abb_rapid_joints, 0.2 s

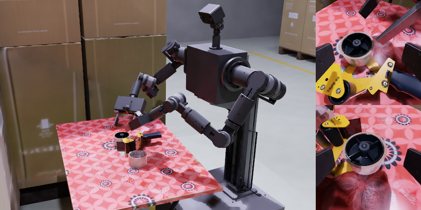R joints 135 -66 27 110 29 -63 -148, 530 -147 95, 56 51 -65, 66 -75 -2, 86. L joints -118 -97 145 -96 -30 63 7, 512 -54 118, 24 -78 -58, -95 -32 4, 86. Torso joints 503. Base. Camera 1178 1496 847, -43 -83 -34, -89 46 0
T_ROB_R: MoveAbsJ [134.9,-66.0,27.2,110.1,29.1,-62.8,-148.5], vmax, fine, tool0;
T_ROB_R: g_MoveTo 86.0;
T_ROB_L: MoveAbsJ [-118.1,-97.2,145.3,-96.0,-30.2,62.7,7.3], vmax, fine, tool0;
T_ROB_L: g_MoveTo 86.0;
Set_torso [502.9];
Set_base [0.0,0.0,0.0];

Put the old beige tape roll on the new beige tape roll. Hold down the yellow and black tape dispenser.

Set_base [9.7,0.1,0.2];
